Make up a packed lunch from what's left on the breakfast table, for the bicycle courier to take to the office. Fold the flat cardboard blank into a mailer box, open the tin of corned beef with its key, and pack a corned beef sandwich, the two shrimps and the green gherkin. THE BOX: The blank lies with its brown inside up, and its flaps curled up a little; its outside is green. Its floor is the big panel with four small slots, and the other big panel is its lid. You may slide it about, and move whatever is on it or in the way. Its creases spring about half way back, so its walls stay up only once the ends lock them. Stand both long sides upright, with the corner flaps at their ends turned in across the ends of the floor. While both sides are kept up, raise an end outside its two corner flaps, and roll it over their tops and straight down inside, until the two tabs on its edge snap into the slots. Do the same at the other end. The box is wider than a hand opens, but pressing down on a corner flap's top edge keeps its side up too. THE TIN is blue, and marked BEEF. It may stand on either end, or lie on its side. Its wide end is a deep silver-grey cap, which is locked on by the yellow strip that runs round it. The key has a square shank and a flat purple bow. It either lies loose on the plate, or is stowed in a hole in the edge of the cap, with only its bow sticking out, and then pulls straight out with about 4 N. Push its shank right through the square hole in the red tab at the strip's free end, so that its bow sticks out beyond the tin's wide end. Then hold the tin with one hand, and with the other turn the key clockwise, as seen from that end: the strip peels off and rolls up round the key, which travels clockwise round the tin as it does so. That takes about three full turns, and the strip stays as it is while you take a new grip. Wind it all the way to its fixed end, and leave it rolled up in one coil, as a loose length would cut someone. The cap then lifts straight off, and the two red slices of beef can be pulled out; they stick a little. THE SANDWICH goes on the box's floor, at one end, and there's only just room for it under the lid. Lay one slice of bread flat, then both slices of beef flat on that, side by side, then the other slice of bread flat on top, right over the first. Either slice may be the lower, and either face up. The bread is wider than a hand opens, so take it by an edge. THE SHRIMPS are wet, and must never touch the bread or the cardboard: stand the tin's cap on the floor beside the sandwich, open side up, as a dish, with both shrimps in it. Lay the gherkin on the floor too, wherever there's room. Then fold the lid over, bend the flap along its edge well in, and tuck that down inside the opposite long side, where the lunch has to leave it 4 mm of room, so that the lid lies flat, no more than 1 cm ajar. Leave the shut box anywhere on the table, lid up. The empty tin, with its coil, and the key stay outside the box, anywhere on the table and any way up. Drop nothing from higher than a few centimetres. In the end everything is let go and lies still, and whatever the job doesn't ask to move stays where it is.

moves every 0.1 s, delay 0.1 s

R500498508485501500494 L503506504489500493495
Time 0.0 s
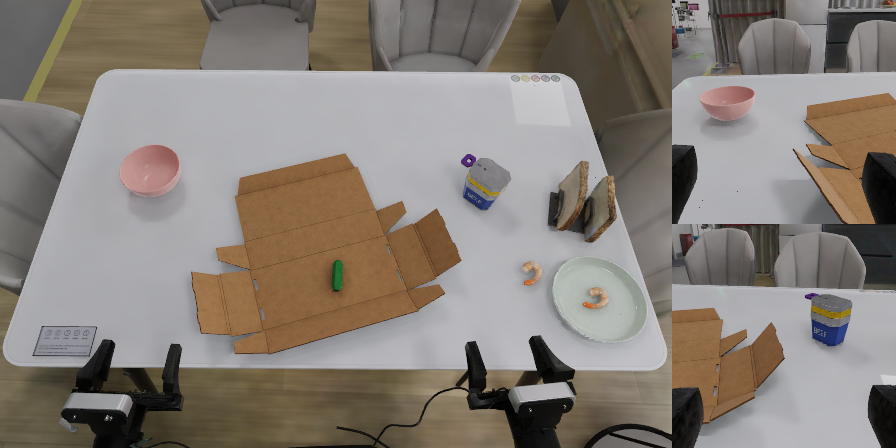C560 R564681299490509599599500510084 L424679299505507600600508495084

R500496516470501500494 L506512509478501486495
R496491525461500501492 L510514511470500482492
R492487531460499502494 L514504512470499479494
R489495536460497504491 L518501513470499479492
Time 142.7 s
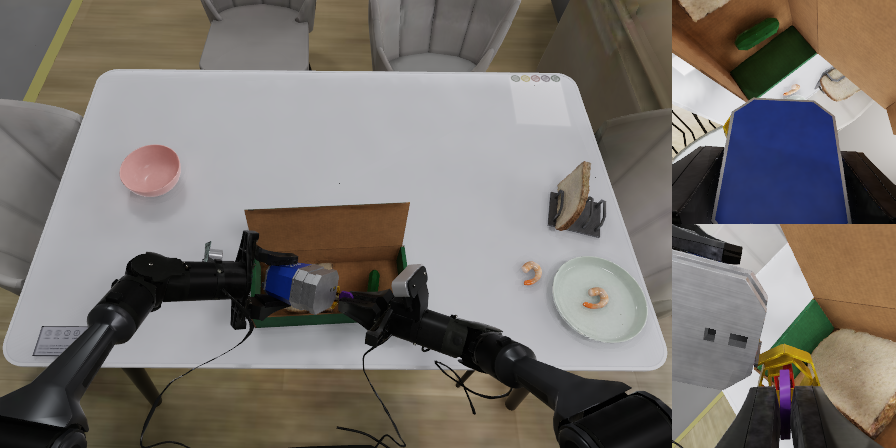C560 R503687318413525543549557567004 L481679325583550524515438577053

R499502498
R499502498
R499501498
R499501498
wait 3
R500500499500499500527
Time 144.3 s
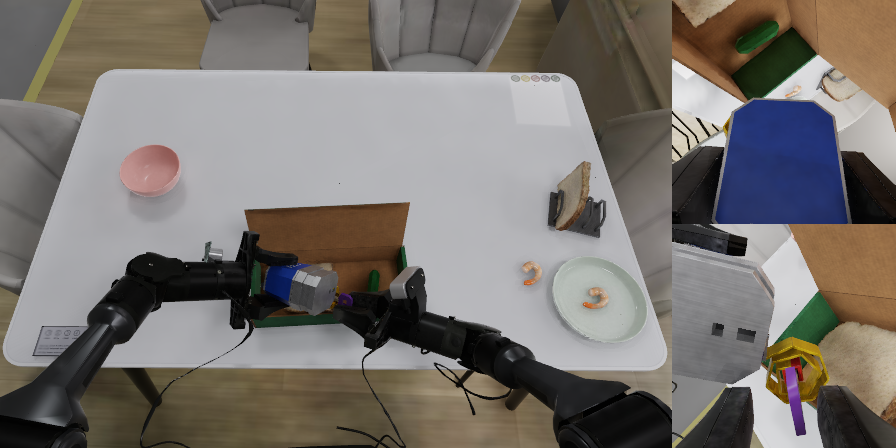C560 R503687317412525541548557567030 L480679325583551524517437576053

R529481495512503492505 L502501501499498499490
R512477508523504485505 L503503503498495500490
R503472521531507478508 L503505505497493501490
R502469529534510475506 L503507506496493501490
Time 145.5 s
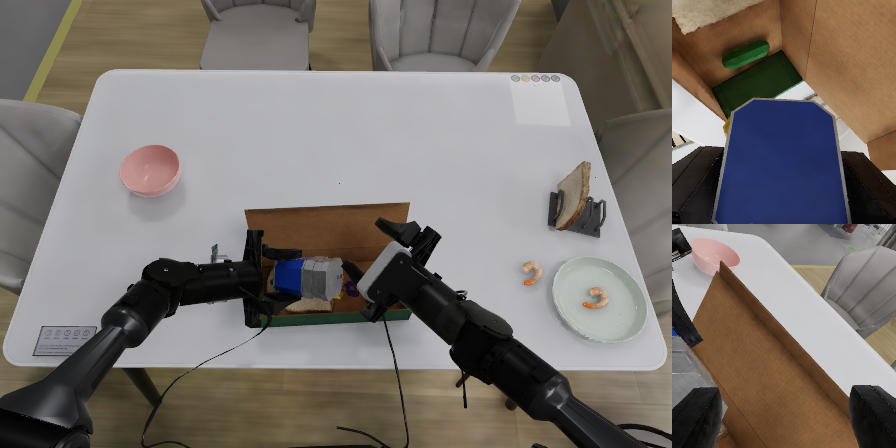C560 R510656330443533576560453565064 L483682329578553533502444583053

R494505495492495456508 L501507504498493502490
R488515486488489456511 L500507504498493502490
R486521481485485458508 L500507505498493502490
R484525476483481461509 L500507505498493503490
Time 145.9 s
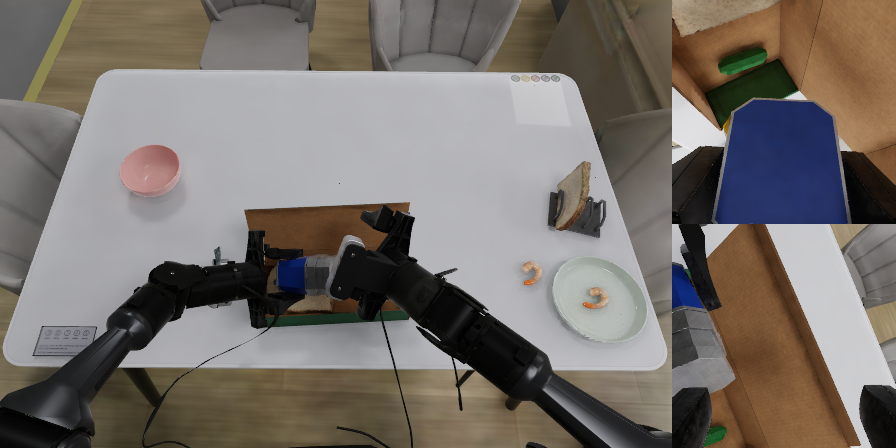C560 R505656328457560568530439573076 L484684330576554537496447585053

R484526473482478462506 L500508505498493503490
R493519480488485474500 L499506504499495503490
R503510488494493484500 L498504502501497503490
R509503495498500492500 L498502501502499503490
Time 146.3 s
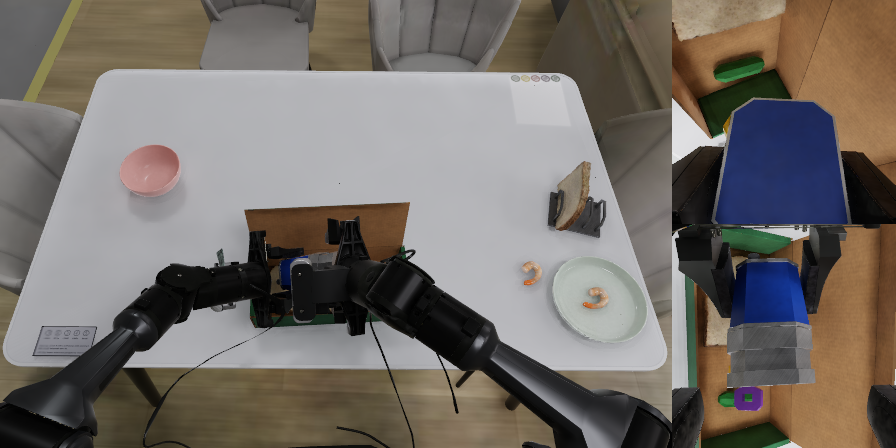C560 R498663321467582547493448585083 L484686331573556540491451586053

R510500498499502495500 L498501501502500503490
R510500499500502495500 L498501501503500503490
R511501499500502495500 L498501501503500503490
R509500499500502496500 L498500500503500503490
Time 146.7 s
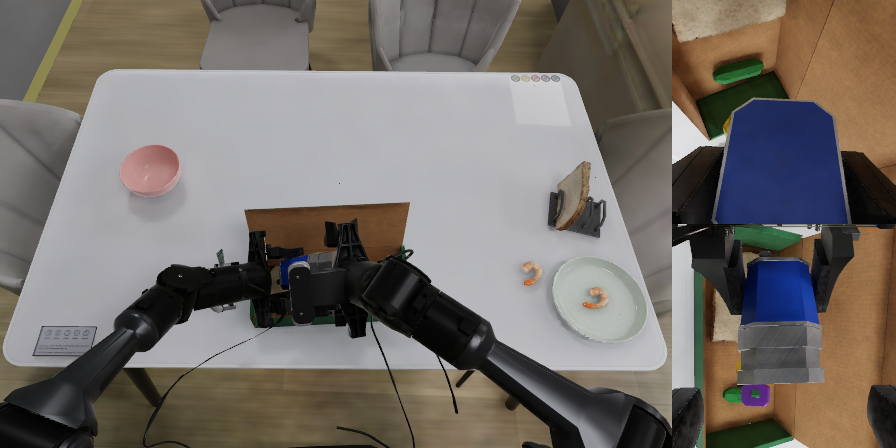C560 R498663320469583546491449586083 L484686331572556540490451586053

R507499501500501497500 L499500500502501502490
R504498501
R502499501
hold
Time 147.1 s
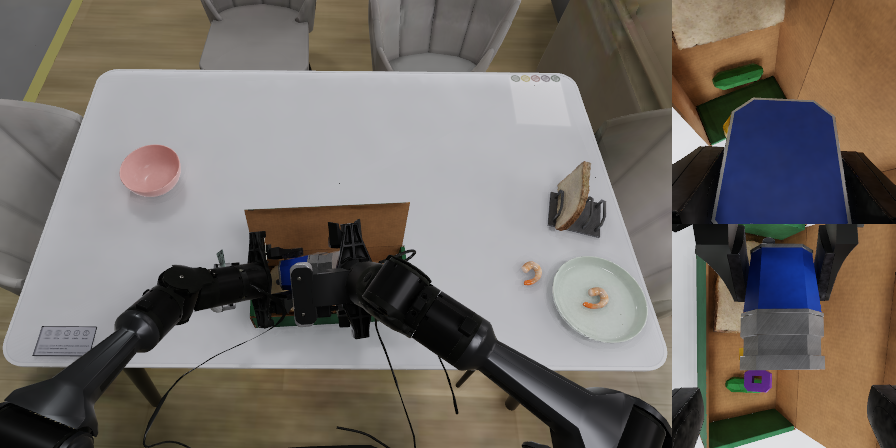C560 R500663320472584546490450586083 L484687332571557541491450586053

L500498500
L500498500
L500498500
R497512506500500501500 L500498500
R493525512499500503500
R490531515
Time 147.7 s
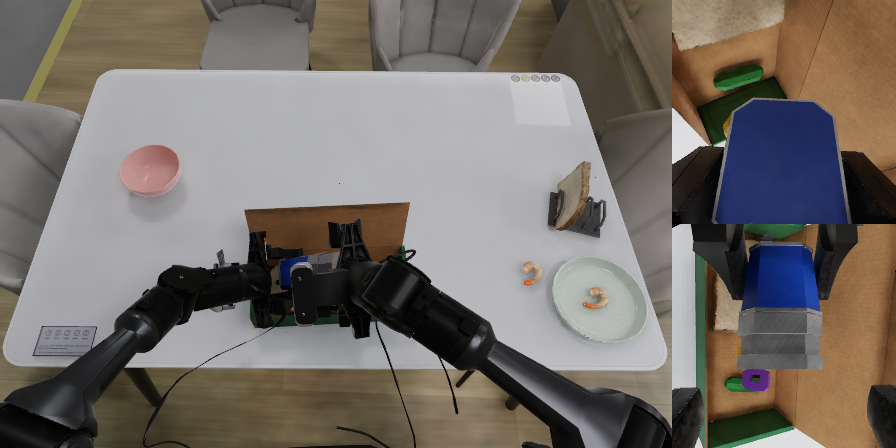C560 R500664321472584546490449586083 L484687331571557541491449586053

R488532515
R488527513
R490523512
R491521512
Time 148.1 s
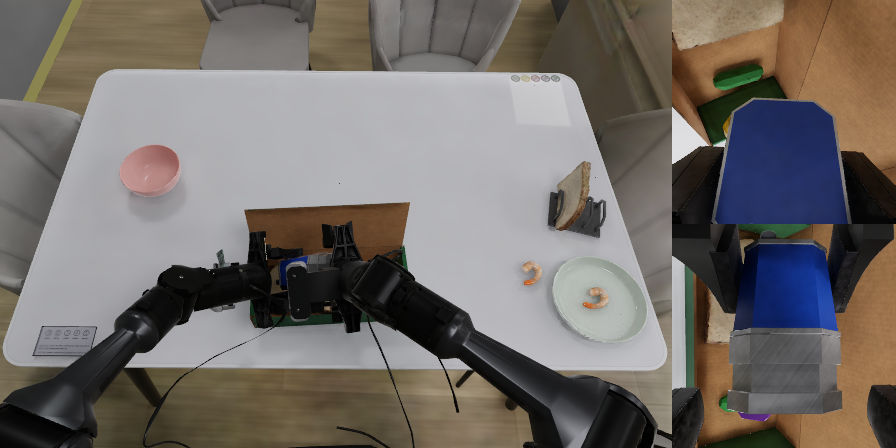C560 R497674325471584546490450586083 L484686331571557541491449586053

R491521512
R494514508
R496507504
R498502501500500502495
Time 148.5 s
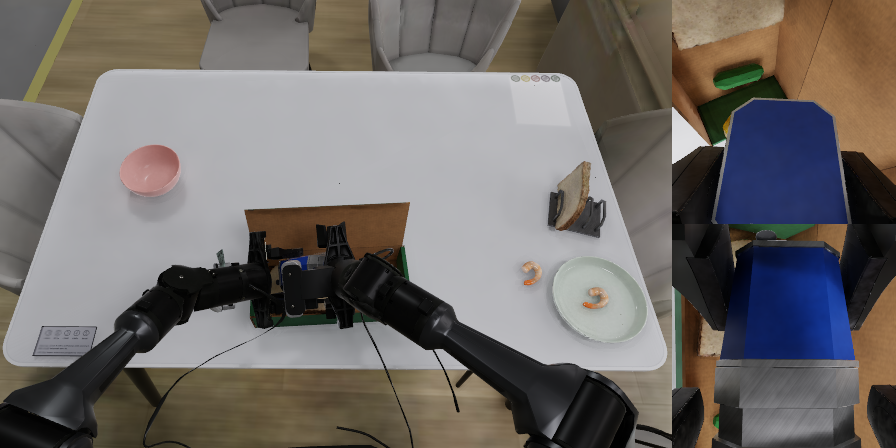C560 R495680329471584545490450586083 L484686331571557541491449586053

R499500501500500503495
R499500501500500502492
R499500500500500502492
R499500499500500502492
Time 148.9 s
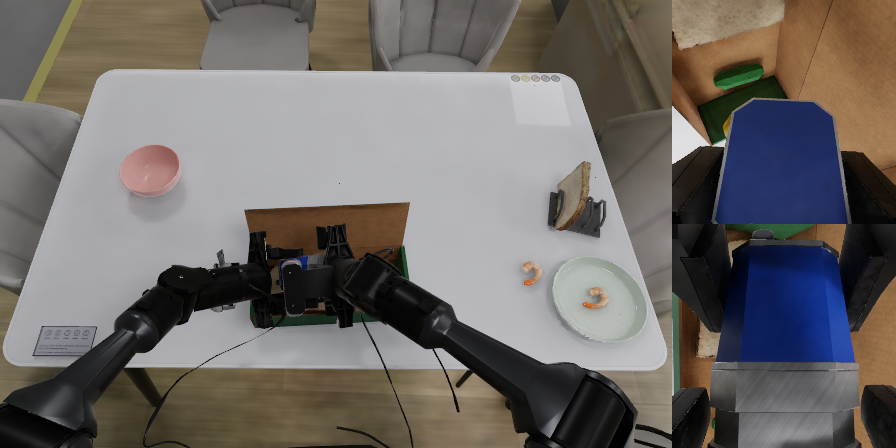C560 R495680329471584546490450586075 L484686331572557541491449586053

R499500499499500502492
R500499500500500501492
R500498500500500501492
R500498500500500501492
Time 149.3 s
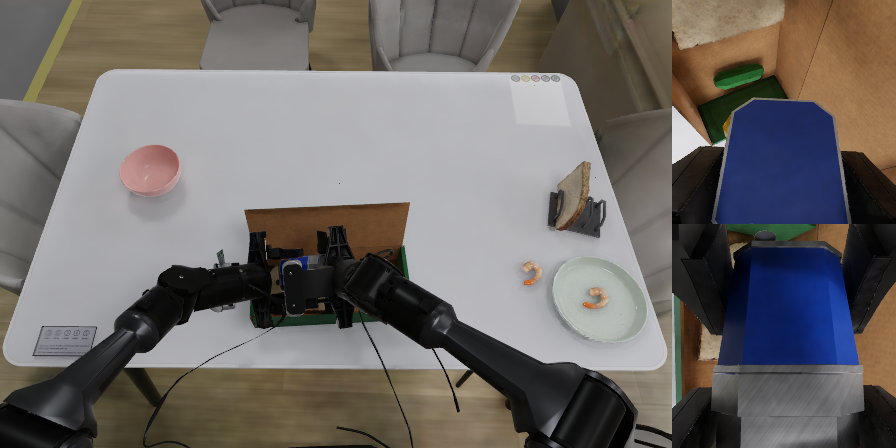C560 R494681329470584545491450586063 L484686331572557541492449586053

R500498499500500500492
R500498499500500500495
R500498499500500500495
R505497499500500500506
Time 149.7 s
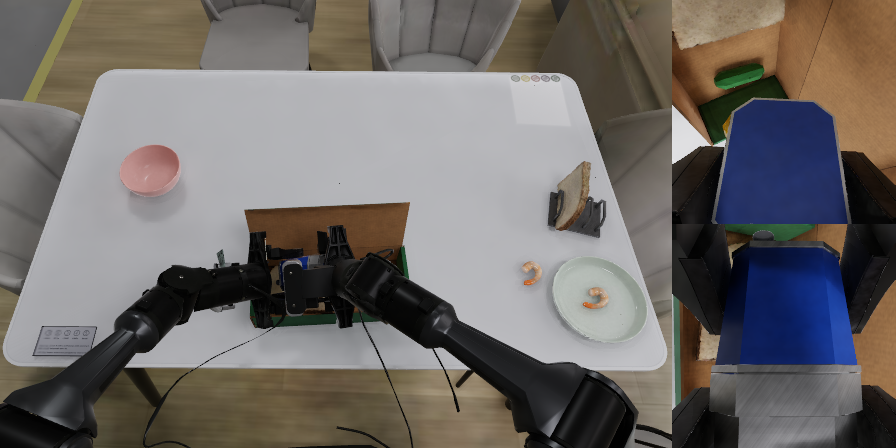C560 R494681329470584545491450586062 L484686331572557541492449586053

R511496499
R519495499
R522495499
R520495500 L499502501
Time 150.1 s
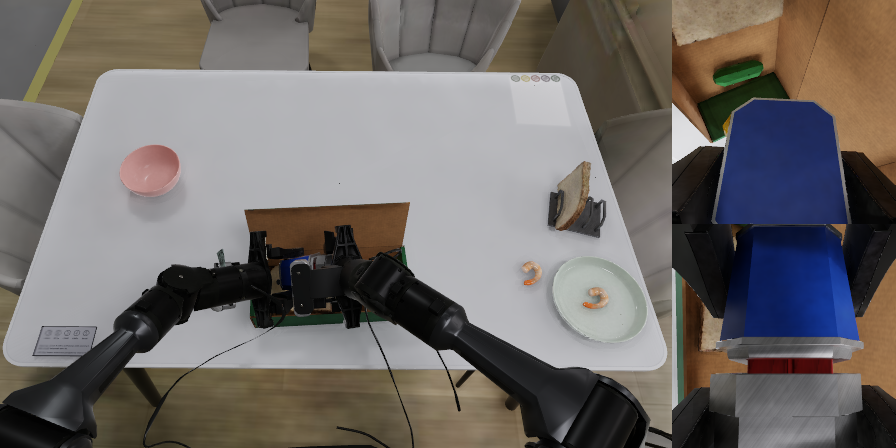C560 R498679328469584545491451586062 L484686331572556540492449586053

R517496500 L499502501
R514497500 L499502500
R511498500 L499502500
R509498500 L499502500
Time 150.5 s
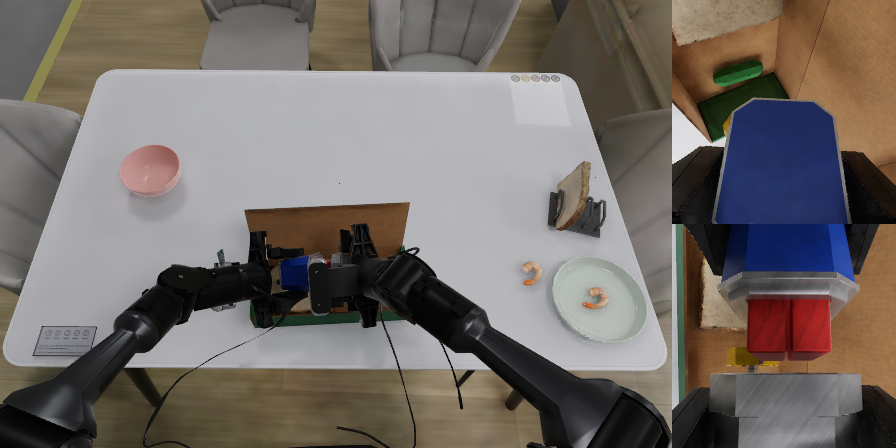C560 R504678328469584545491450586062 L484686331572556540492449586053

R509498500
R509499500
R509499500
R506500500
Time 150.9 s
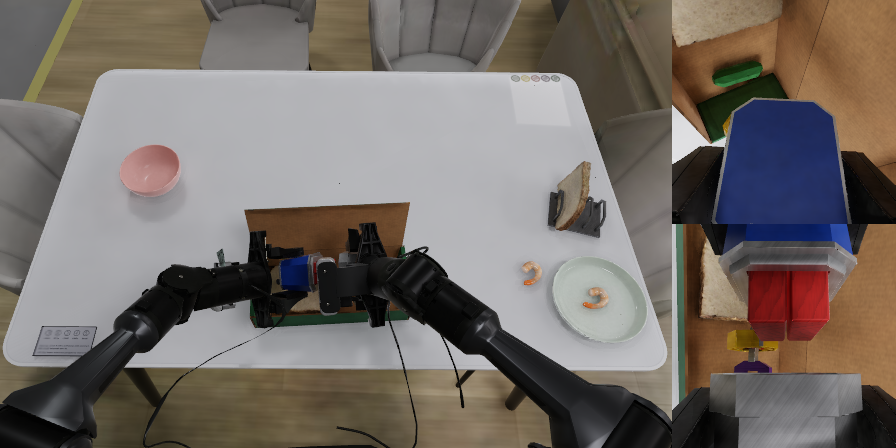C560 R507677328469584545491450586062 L484686331572556541492449585053

R503500500
hold
hold
hold
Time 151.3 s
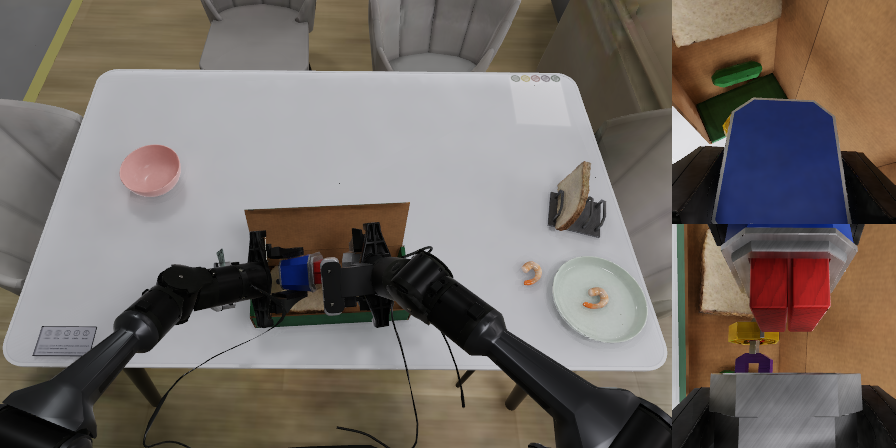C560 R508677328469584545491450586062 L484686331572556541492449586053

R515496512503511508500
R530491522506521516500
R541490529509529523500
R543489532510531526500
R545494531510532527500
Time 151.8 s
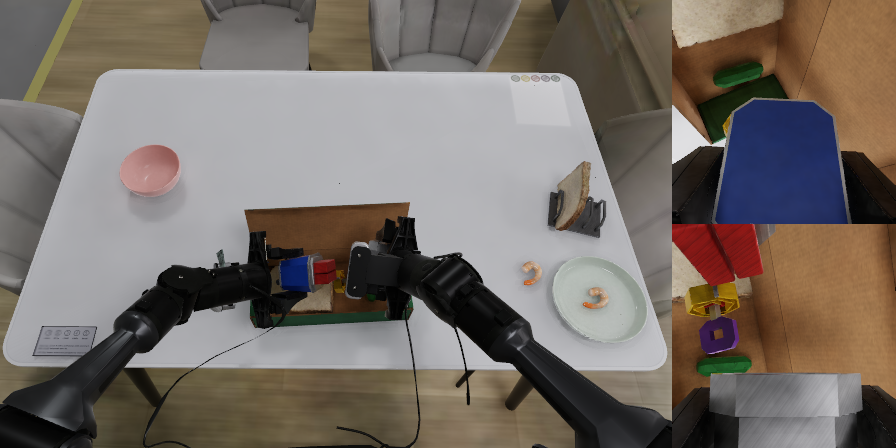C560 R519676334469577556519447583062 L484686331572557541492449586053

R547498530510531527500
R549505527509531528500
R551510525509531528500
R553517521508532529500
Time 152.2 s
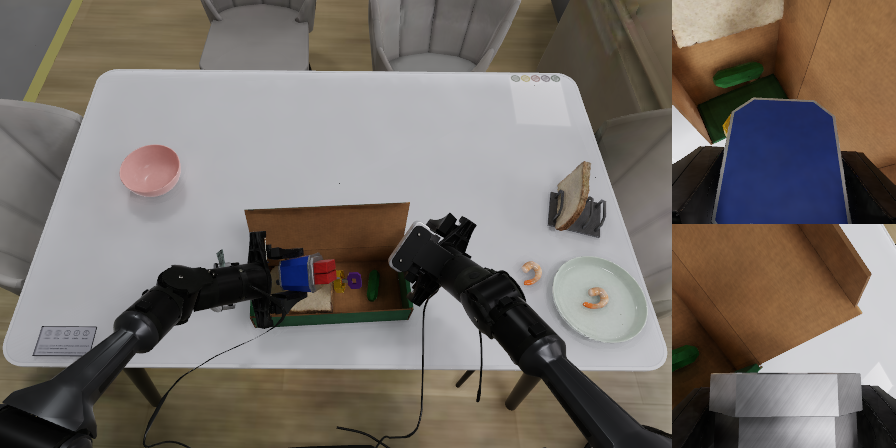C560 R536679341475564572560452564062 L484686331572557541492449586053

R555521518508532529500
R557528512507532529500
R558535508506532529500
R555543500504531529500
